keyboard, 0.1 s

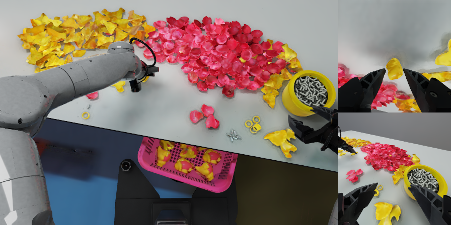R 401 705 225, -32 57 75, 93 4 37, 79. L -105 837 442, 14 93 35, -99 14 4, 43. Camera 853, -1 95 32, 100 1 0

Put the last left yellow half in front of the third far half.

L> r6 s2
